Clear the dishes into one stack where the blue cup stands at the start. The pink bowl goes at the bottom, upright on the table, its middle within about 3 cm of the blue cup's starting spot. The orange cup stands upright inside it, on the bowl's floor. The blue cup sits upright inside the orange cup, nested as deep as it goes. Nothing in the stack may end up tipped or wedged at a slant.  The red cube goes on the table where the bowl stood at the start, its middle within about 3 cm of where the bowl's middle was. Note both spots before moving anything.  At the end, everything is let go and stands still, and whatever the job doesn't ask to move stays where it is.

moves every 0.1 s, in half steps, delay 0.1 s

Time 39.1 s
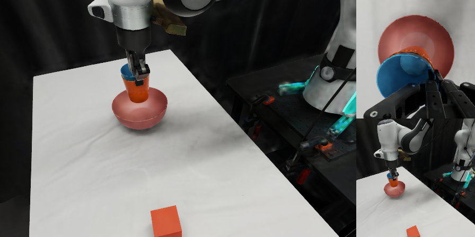C543 R476591383495599512540513409005e579465392

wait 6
R496514503
R496526509
R494548509
R493566507
R491582504
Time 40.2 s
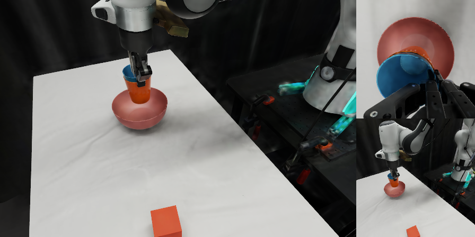C543 R477593383495599512540513409005e578465392

R486594503
R484592501
R482586501
R482568501
R482554503
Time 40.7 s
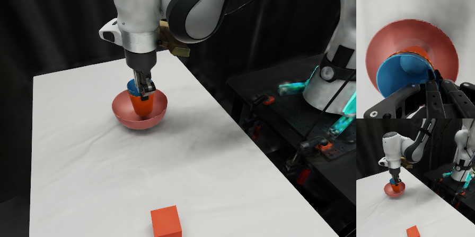C543 R478606383495599511541512410005e573468391

R480536504
R480526502
R480520502
R480518502
R480518502
R480518502
R480518502
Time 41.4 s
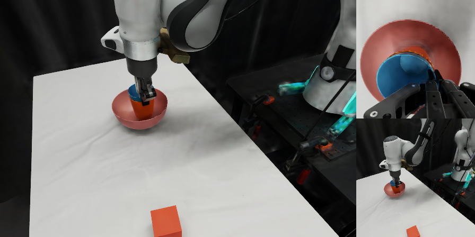C543 R478609383495599511541512410005e571470390

R484516503
R488510502
R494504503
hold
R504500501
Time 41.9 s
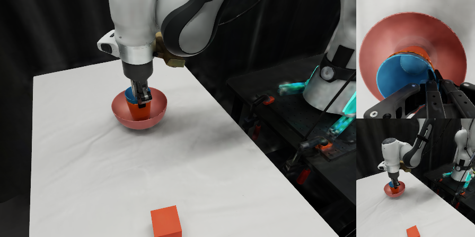C543 R475611383495599512540513409005e569472389

R504500501
R504500501
R504500501
R504500501
R504500501
R504500501
R504500501
R504500501
R504500501
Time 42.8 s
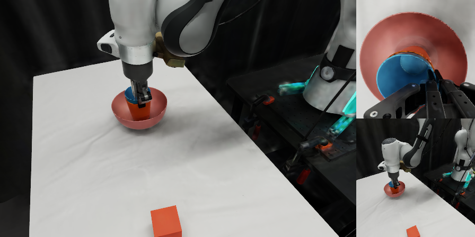C543 R475611384494599512540513409005e569472389

R504500501
R504500501
R504500499
R504498499
R504498499500500498532
R504498499500500498532
R504498499500500498532
R500496498500500500519
R499476496500500500507
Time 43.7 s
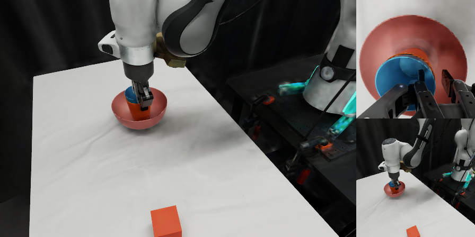C543 R476611384495599512540513409037e569472389

R501456492
R509436462498502500500
R515420430
R527432385494506499500
R539452350492508499500
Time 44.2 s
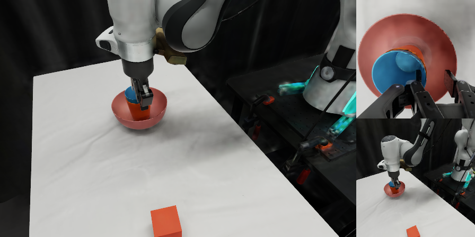C543 R477605377496599512539513409037e572470387

R544482333489510498521
R545504327489512496521
R543518329489514496539
R538526332487514496527
R530534332487516494529
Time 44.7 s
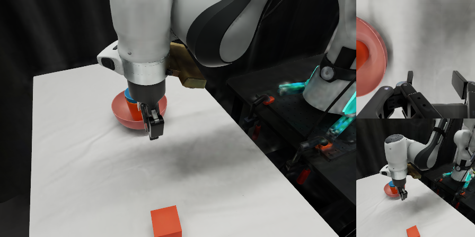C543 R487604345497600509534509406068e575470380

R525540329487516494519
R520542332487514494509
R520542332489512496500
R515536351491510496500
R512530368491510496500
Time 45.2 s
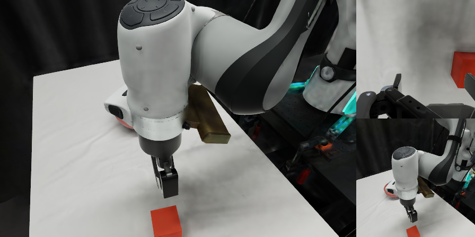C543 R495611316498600504527504404087e573475370

R504522400493508495500
R498514425493506495500
R493508452493504495500
R492502469493504495500
R492500479495504497500
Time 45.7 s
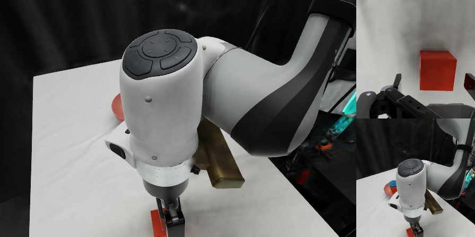C543 R497614304499600502525503403087e572480364

R494498481495504497500
R495498483495504497500
R495498483495502497500
R497500484
R498502488
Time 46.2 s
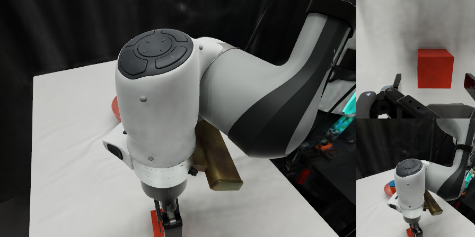C543 R496613303499600501524501403087e571480364

R499502492
hold
hold
hold
R499498504
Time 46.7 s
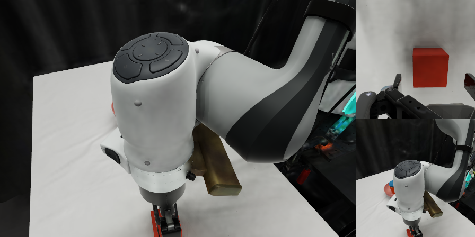C543 R496614302500600501523501403087e571481364

R501498504
hold
hold
hold
hold
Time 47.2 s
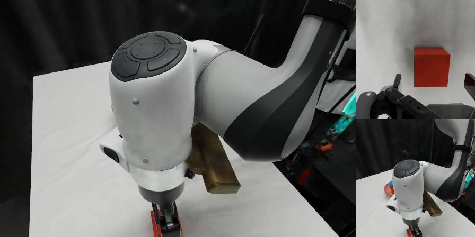C543 R496614302500600500524500403087e570482363

R500516500
R498532500
R498552500
R496566499
R491562496
R489552494
R486532492
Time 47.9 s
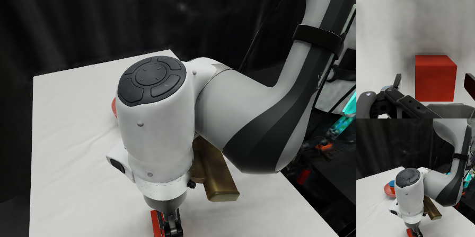C543 R497623303502600501524501403087e568485362

R486516492
R486506492
R487504494
R489504494
R489506496
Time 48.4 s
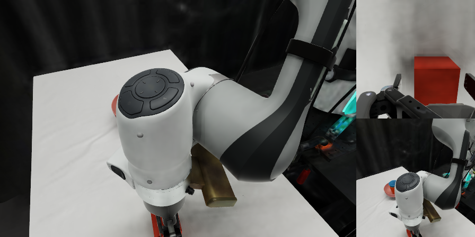C543 R497624302502600501524500403087e567487361

R491506498498500502460
R494506499500500502460
R494506501500500502460
R496504501500500502460
R498502500500500500460
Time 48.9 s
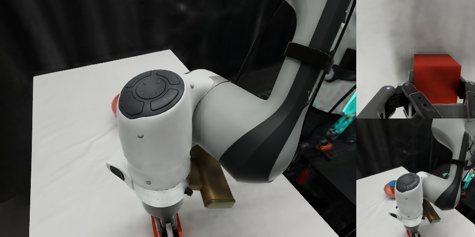C543 R496625302501600500524500403055e567487361

R498504500500500500460
R498486500500500500460
R498468500
R500442500
R502418502
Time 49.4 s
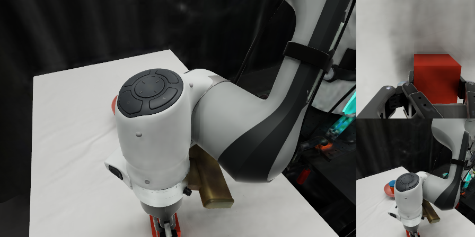C543 R494624301500600499524499403055e567486361

R509412506
R516414511
R519434513
R523454514
R525472514
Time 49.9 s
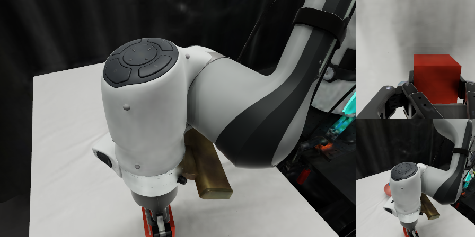C543 R492614300498600499524499403055e569483363

R525480514
R525480514
R525480514
R523478512
R518480509
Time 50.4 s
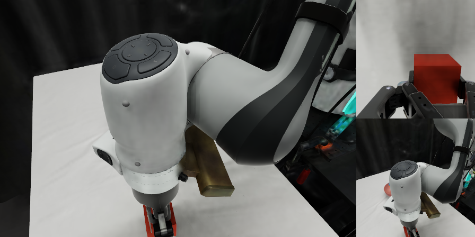C543 R494613301500600500524500403055e570482364

R513484506
R509492502
hold
R498506498
R495508497
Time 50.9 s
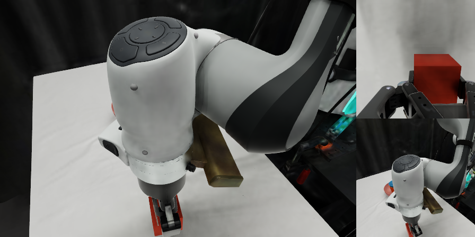C543 R496611302501600500524500403055e572480365

R493506495
R493506495
R493506495
R493506495
R493506495
R493506495
R493506495
R493506495
R493504495
R493504495
R495502497
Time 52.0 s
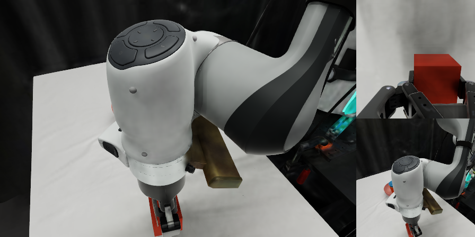C543 R496611302501600500524500403055e571480365

hold
hold
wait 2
R511498514
R522500531
R544500561
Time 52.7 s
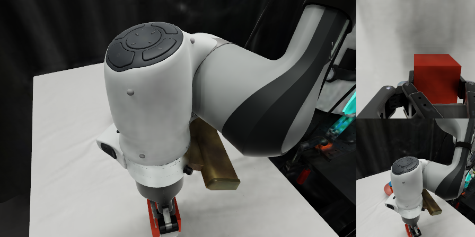C543 R495612302500600500524500403055e571480365

R566500592
R589492620
R605482637
R615474647
R620472651
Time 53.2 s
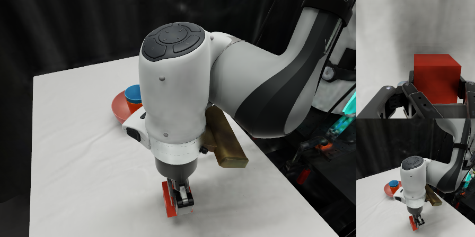C543 R505616318501600500524500403055e575474371

R620476651
R619480649
R614492642
R608502634
R589520608
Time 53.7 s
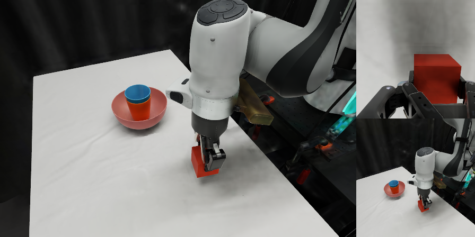C543 R522617343501600500524500403055e583465380

R572532582
R550534552
R532532529
R519522517
R512516512
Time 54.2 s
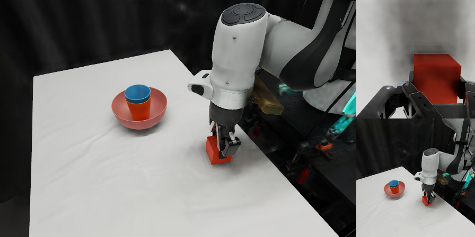C543 R529623351501600499524499403055e584464382

R510510512
R510504510
R508502511
R508502511
R508502511
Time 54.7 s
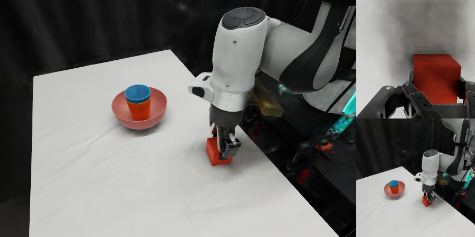C543 R529624352501600499524499403055e583464382

R510502508
R509500504
R506500501
R504498497
R502496498
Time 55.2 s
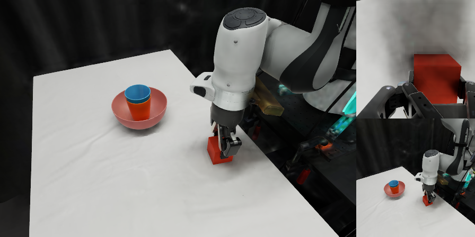C543 R531625353501600500524500403055e583464382

R500496498
hold
hold
hold
hold
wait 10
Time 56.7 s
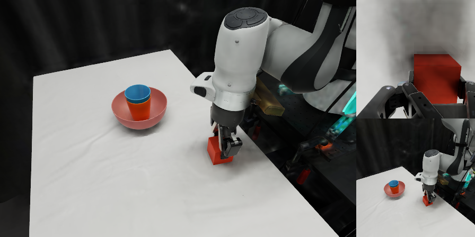C543 R530624353500600500524500403055e583464382

hold
R502500502502502500533
R502500502502502500533
R504500499502502500533
R504500499500500500525
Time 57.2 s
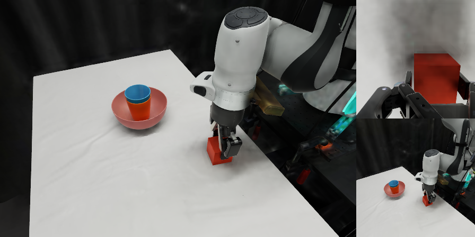C543 R530624353500600500524500403075e584464382

R504480499500500498512
R504458501
R504418501
R504382501
R504368501
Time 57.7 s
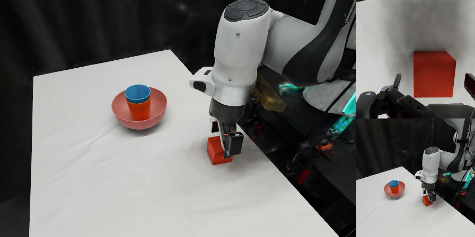C543 R530617353501600501524501403087e590461385

R508366501
R512394500
R514424499
R514462499
R511490496
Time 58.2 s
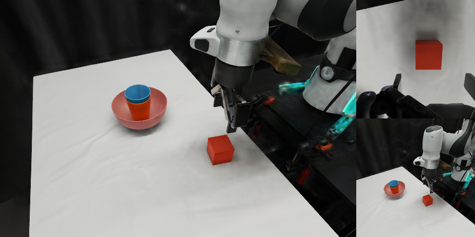C543 R529596354499600501523502403087e606454394

R509504494
R507508493
R505508493
R502506491
R501506494
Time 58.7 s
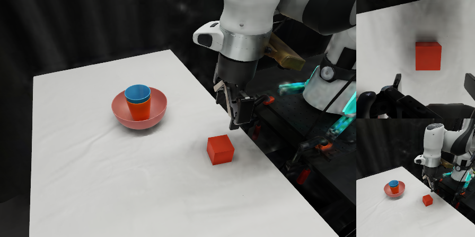C543 R531596353500600501523501403087e608454395

R498506498
R496506501
R494506503
R496506503
R496506501
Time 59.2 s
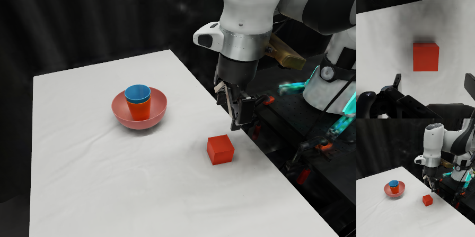C543 R531596353500600500524500403087e608454395

R498506498
R497504496
R497504496
R495500497
R493500497
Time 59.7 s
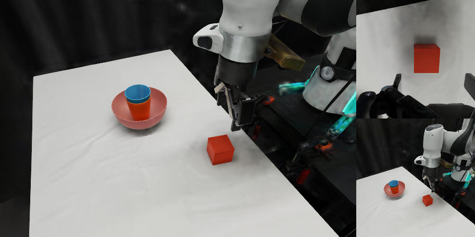C543 R531597353501600500524500403087e608454395

R493498497
R493498497
R495500497
hold
hold
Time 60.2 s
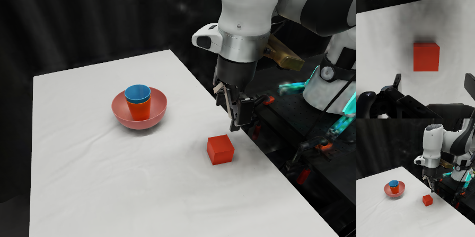C543 R531597353501600500524500403087e608454395

hold
hold
hold
hold
hold
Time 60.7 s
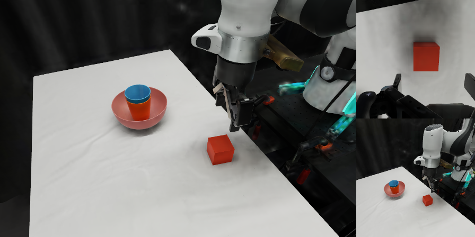C543 R530597353501600500524500403087e607454394

hold
hold
hold
hold
hold
